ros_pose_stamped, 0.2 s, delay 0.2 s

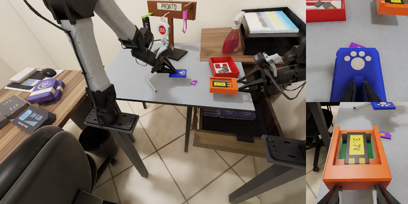R 221 -156 55, -3 91 -41, 100 3 0, 40. L 284 118 62, 6 -84 -54, -100 -9 2, 9. Camera -241 4 438, 62 29 -73, 28 -95 -14
right_pose: {position: {x: 0.2214, y: -0.1564, z: 0.0552}, orientation: {x: -0.586, y: -0.600, z: -0.378, w: 0.391}}
right_gripper: {position: 0.0403}
left_pose: {position: {x: 0.2836, y: 0.1181, z: 0.0625}, orientation: {x: 0.651, y: -0.590, z: 0.345, w: 0.331}}
left_gripper: {position: 0.0094}

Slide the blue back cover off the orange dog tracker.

right_gripper: {position: 0.0000}
left_pose: {position: {x: 0.3179, y: 0.1541, z: 0.0418}, orientation: {x: 0.641, y: -0.595, z: 0.358, w: 0.327}}
left_gripper: {position: 0.0000}
